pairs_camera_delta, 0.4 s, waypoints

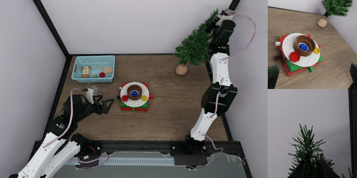R 441 -386 829, 14 -87 47, 97 22 12, 18. L -141 50 777, 66 -39 64, 74 16 -66, 94. Camera 952, -2 -52 -85

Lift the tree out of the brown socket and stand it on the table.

R: position x=-4 y=-6 z=-25 rotation rx=+3.4 ry=+0.5 rz=-1.7 grip=-18 | L: rotation rx=+0.1 ry=+0.0 rz=+0.0
